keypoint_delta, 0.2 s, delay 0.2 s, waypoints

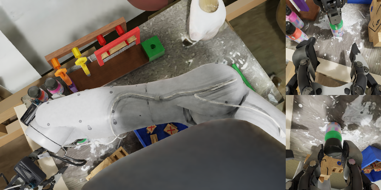R -172 947 95, 0 100 0, 54 0 84, 35. L -232 942 30, 55 44 71, 73 17 -66, 62. Camera 1022, 0 98 21, 100 0 0

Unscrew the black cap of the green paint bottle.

R498451519518500530480500471 L511518524508441528504452512
